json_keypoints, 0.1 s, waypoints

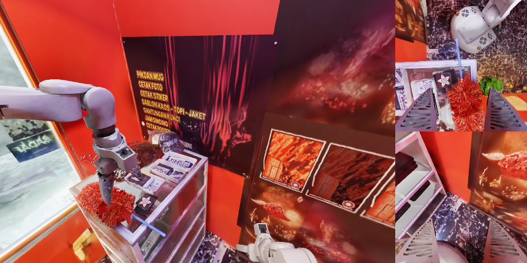R 439 -226 -214, 48 1 -88, -1 -100 -2, 119. L 449 286 178, 0 0 -100, -83 56 0, 119. Base. Camera 59 25 644, 87 0 -50, 0 -100 0
{"right": {"points": [381.6, -227.0, -108.4, 439.9, -156.1, -212.3, 438.0, -295.0, -215.3]}, "left": {"points": [449.0, 286.1, 297.6, 391.4, 325.2, 177.6, 506.2, 246.8, 177.5]}, "base": [0.0, 0.0, 0.000]}

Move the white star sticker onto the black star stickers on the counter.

{"right": {"points": [381.9, -227.1, -108.2, 440.5, -156.2, -212.0, 438.5, -295.0, -214.9]}, "left": {"points": [449.2, 286.3, 297.6, 391.6, 325.4, 177.7, 506.5, 247.0, 177.6]}, "base": [17.9, -7.8, 0.002]}
